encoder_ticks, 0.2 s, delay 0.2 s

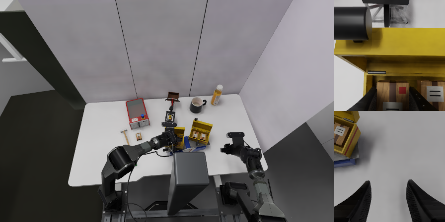R joints -8 52 -30 5 43 -14, 212 -325 177, 52 2 -86, 3 -100 -1, 40. L joints -56 111 -77 26 47 -62, 303 -2 113, 40 -5 -91, -14 -99 -1, 34. Camera -127 34 1072, 55 -3 -84, -5 -100 0
1962,2638,1705,2109,2541,1893,40,1411,3310,1171,2344,2585,1339,34

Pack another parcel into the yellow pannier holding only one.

1962,2638,1705,2109,2541,1893,40,1413,3325,1203,2363,2534,1307,30
